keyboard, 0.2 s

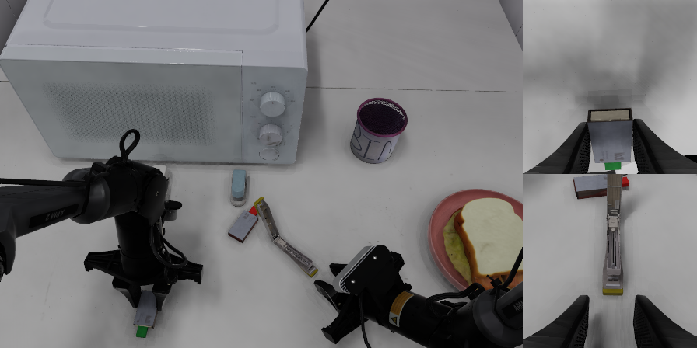R 122 675 261, -56 62 56, 70 -1 71, 31. L -154 673 227, -5 95 -32, 99 2 -11, 30. Camera 708, 2 83 56, 100 -2 0

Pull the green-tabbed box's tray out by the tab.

L> a3 f1 q17 x7
